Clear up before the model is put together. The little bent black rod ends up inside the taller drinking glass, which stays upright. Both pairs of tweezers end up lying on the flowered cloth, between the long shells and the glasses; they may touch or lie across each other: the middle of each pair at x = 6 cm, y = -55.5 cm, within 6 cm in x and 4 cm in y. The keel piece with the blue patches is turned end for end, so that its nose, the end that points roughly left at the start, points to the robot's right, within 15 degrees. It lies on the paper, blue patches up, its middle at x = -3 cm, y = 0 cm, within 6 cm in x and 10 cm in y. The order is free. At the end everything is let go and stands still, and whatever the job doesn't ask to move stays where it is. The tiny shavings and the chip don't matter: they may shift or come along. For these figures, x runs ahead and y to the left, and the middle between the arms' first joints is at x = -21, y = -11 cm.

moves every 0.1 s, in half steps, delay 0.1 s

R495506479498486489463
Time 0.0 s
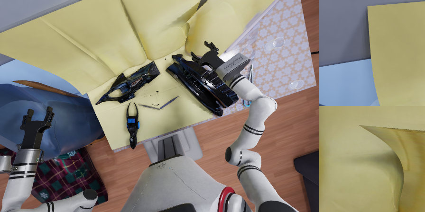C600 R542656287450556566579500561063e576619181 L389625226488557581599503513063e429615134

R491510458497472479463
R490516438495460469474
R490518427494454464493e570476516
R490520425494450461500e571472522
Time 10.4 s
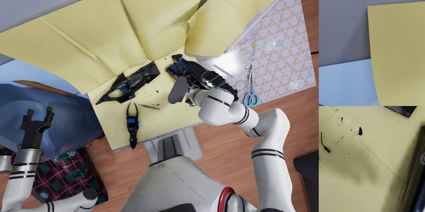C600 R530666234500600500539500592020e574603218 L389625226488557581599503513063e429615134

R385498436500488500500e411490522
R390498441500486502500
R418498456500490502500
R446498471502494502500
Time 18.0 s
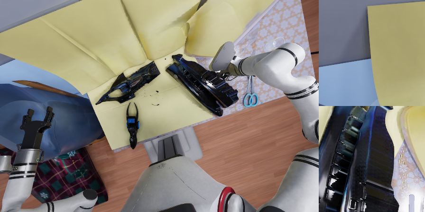C600 R568666261500600500545500590018e601578222 L389625226488557581599503513063e429615134

R387500435500478500500e452538518
R385500434500478500500e440542520
R384500432500478500500
R384500432500476500500
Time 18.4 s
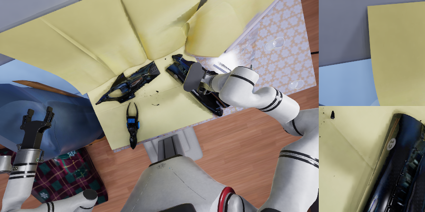C600 R542666246500600500530500595018e589585226 L389625226488557581599503513063e429615134

R383498434500476500500
R383498434500478502500
R389498437500478502500
R397500438500478500500
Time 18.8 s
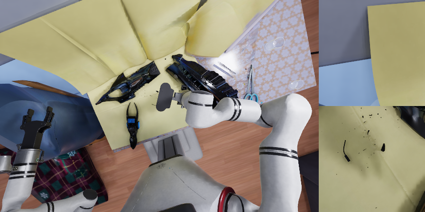C600 R519666233500600500516500599018e572589230 L389625226488557581599503513063e429615134

R424498455500484500500
R448498469500490500500e447514491
R482500489e475512492
R493500493
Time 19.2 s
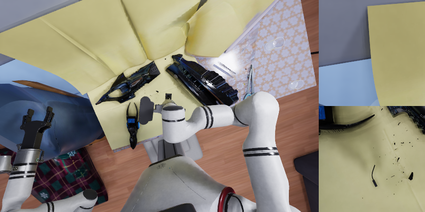C600 R508666227500600500509500600018e560591230 L389625226488557581599503513063e429615134

hold
hold
hold
R486514489498496500500
R471528481498490500500
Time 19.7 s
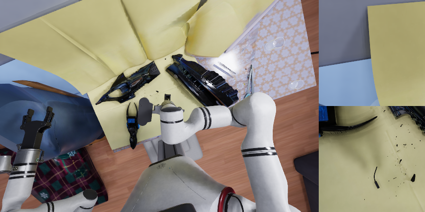C600 R508667226500600500508500600018e558592229 L389625226488557581599503513063e429615134

R454546470500484502500
R447558465500482502500
R458558471500488500500
R473552481500494500500
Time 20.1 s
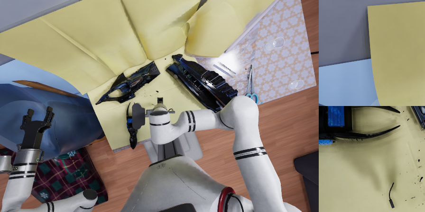C600 R499678221500600500498500600018e552596225 L389625226488557581599503513063e429615134

R487548492
R495544495
R500526498
R500508498
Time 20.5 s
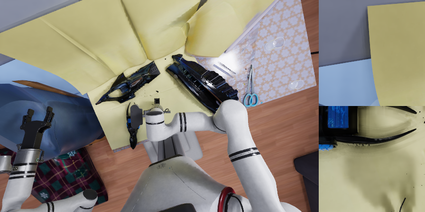C600 R497686220500600500497500600018e549598223 L389625226488557581599503513063e429615134

hold
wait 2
R500504500
R500506500
R500506500
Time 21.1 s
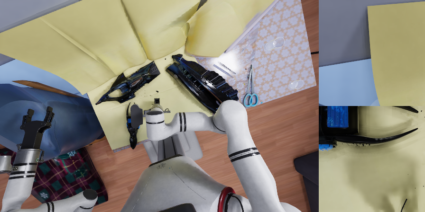C600 R497686220500600500497500600018e549599222 L389625226488557581599503513063e429615134

R500506500
R500508500
R500508500e500488510
R500500500
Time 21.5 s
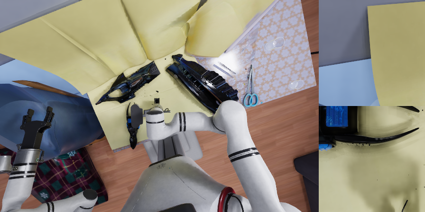C600 R497687220500600500497500600016e549599222 L389625226488557581599503513063e429615134

R500500500
R501496496
R500496498
R502500500500500500495
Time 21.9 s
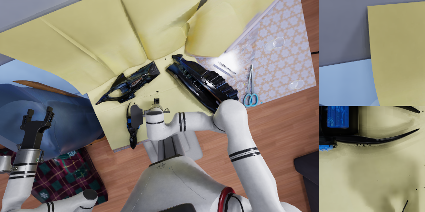C600 R497686219500600500496500600017e549598223 L389625226488557581599503513063e429615134

R504502503500500498494
R504504503
R500504500
R498504500500500500495
